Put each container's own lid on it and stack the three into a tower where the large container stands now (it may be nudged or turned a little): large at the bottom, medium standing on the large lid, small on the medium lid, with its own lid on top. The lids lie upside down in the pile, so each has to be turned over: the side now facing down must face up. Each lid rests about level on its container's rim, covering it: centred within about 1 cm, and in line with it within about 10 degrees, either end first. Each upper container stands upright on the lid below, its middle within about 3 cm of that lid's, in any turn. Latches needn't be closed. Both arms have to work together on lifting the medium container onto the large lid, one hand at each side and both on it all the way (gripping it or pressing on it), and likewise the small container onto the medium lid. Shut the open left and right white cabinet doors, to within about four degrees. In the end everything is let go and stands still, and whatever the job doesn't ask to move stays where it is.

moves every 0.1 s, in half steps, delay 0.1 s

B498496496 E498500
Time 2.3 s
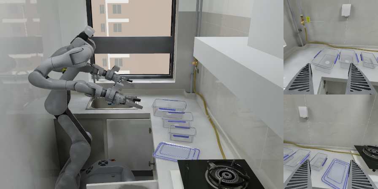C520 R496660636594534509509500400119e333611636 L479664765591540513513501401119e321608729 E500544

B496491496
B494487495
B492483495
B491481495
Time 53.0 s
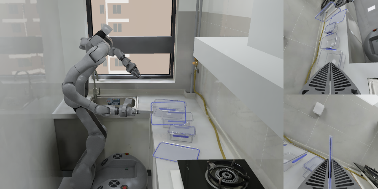C520 R517689674600501496496468405005e371635659 L495665802564560452428569491000e368578828 E500544

R532466603600488482496
R544496603600494490496
R552516599600498496496
R562538601600502502496
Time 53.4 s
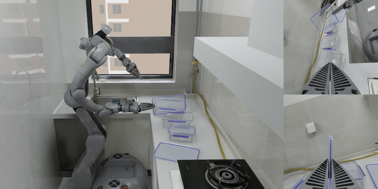C520 R522688697600495500502540408005e382644664 L495665802564560452428569491000e368578828 E500544

R570552599600506506496e595534595
R572562605604506508496e584514615
R572570617614508510496e578496627
R566568617612508510496e574488617
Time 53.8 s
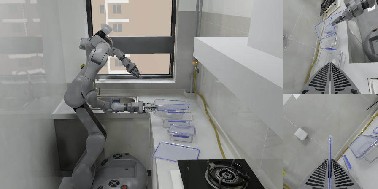C520 R533700715600502497496586449005e397649680 L495665802564560452428569491000e368578828 E500544

R562564619608506510496e572484605
R549540593586506505496e559486577
R535516563558506503496e541490547
R518500526522502500496
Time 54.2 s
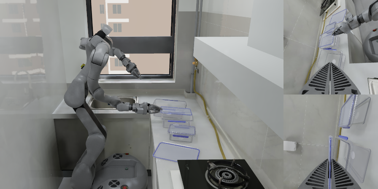C520 R541709730600509497491599496005e406648692 L495665802564560452428569491000e368578828 E500544

R506500504
hold
hold
R502502496
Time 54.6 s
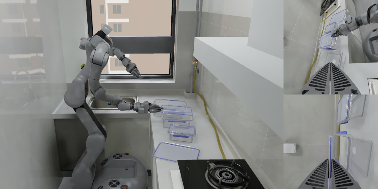C520 R542709732600509497491600501005e408647694 L495665802564560452428569491000e368578828 E500544

R502502496
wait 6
R500504498
R498508498
R498518498502502504496
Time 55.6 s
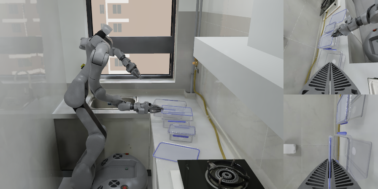C520 R542709731600510497491600502005e408647694 L495665802564560452428569491000e368578828 E500544

R498526496
R500526496502502512514e498508484
R500522498502502520506e486512470
R506506490502502532515
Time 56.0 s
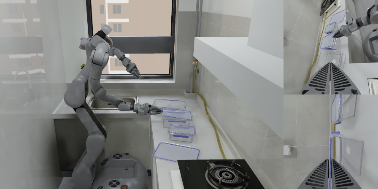C520 R542715732599517496483599504009e409648693 L495665802564560452428569491000e368578828 E500544

R506502488503500540509
R500494486503502542514
R496496486503502542509
R492490490504502528505
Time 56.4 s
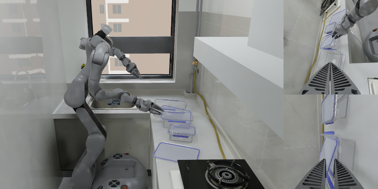C520 R542717732590544497456590506026e406651684 L495665802564560452428569491000e368578828 E500544

R484488492502502516500
R470494498500500508500e472490506
R464496499e462484509
R448492507
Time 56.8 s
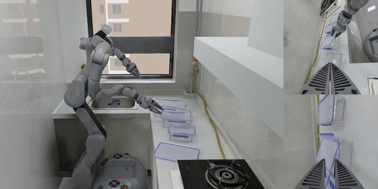C520 R540715730585553497448585507028e405652682 L495665802564560452428569491000e368578828 E500544

R450470503498500500500
R456460475478496496520
R465458451462490491520
R479468416438480483531e467500443
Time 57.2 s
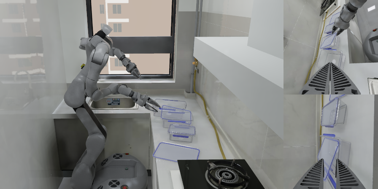C520 R532707729587550495450587497041e399650679 L495665802564560452428569491000e368578828 E500544

R488478392418472479522e467502423
R484494384406470479532
R490494380402468476523
R494496378402466478532
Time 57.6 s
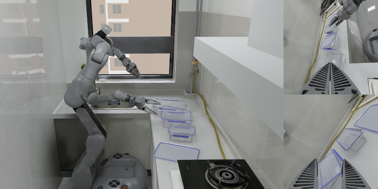C520 R532700706596525489474571434086e394650661 L495665802564560452428569491000e368578828 E500544

R496496378402466480522e486480380
R504504378404466487524e488466378
R502518386408468497514
R514524384410470509508
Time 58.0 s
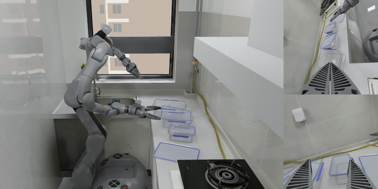C520 R534700684599510498496523403115e394646639 L495665802564560452428569491000e368578828 E500544

R524532382410472517500
R532542384410476527500
R538550385411480533500e541434405
R542558383413484541500e553450431
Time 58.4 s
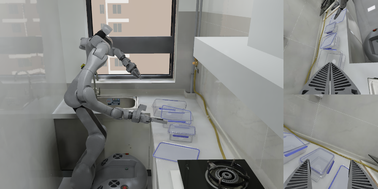C520 R541707659597525505515462409119e401635615 L495665802564560452428569491000e368578828 E500544

R540566389417486545500
R531534428448492527500
R543520423448492523500
R545546409431490533500
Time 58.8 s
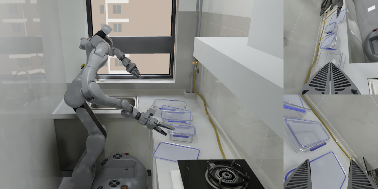C520 R547719639587550494536431437119e413630606 L495665802564560452428569491000e368578828 E500544

R562526399432490529500
R567508413446494521500
R551498441464496511500
R541490463478498506500
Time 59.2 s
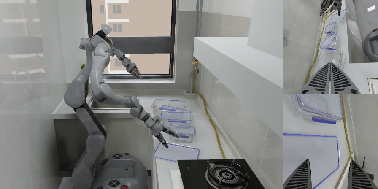C520 R553728622575562476555422472119e428633606 L495665802564560452428569491000e368578828 E500544

R520492484490498502500
R512492496
R504496500
hold
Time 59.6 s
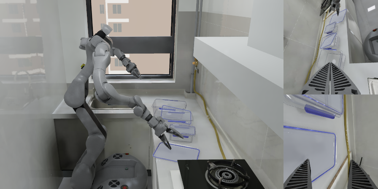C520 R556727619574561473557421477119e433634607 L495665802564560452428569491000e368578828 E500544

hold
hold
R490496512508502496492
R482494522518504494492
R451494553540508489476
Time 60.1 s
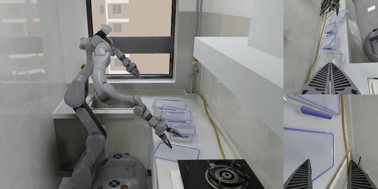C520 R557725620575560474555420474113e430633607 L495665802564560452428569491000e368578828 E500544

R429490573558512483481
R394496596576514479473
R380498606586514479483
R407510571556508489492
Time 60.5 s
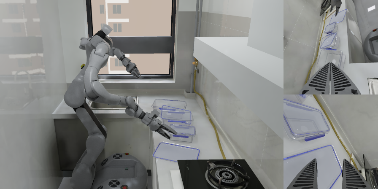C520 R547719635583555492538433437074e415629604 L495665802564560452428569491000e368578828 E500544

R415502565554512487483e410490523
R449492545540510489482e434502523
R429490561554514487492
R455486545542510489500
